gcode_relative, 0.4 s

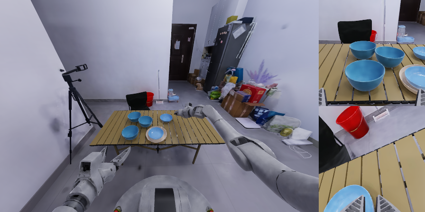R 797 -147 90, 74 33 -59, -1 -87 -49, 15. L 340 251 180, 93 -2 -36, -2 -100 2, 119. Base. Camera 38 25 629, 86 0 -50, 0 -100 0

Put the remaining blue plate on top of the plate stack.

T1 G91 G1 X-39.6 Y10.6 Z-14.0 A-0.4 B0.6 C-3.3 S32.5
T2 G91 G1 X0.0 Y0.0 Z0.0 A0.0 B0.0 C0.0 S118.6
